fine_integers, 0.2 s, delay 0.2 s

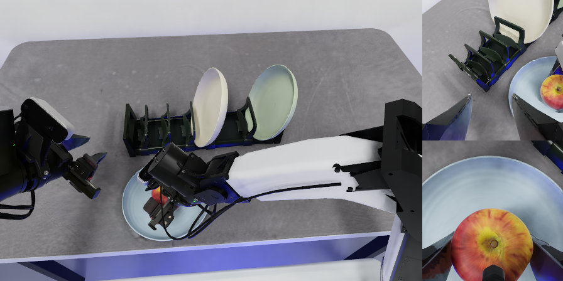R 240 101 37, 36 44 -82, 78 -63 0, 66. L 258 209 202, 68 -38 -63, -64 -72 -27, 39. Camera -41 25 607, 59 -5 -80, -8 -100 0
23997,10114,3714,-25059,-12012,-7826,6553,25775,20906,20229,25262,-11440,13259,3932

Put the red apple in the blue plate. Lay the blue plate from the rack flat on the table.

24002,10118,3697,-25057,-12009,-7834,5828,25863,20904,20440,25236,-11487,13364,4040
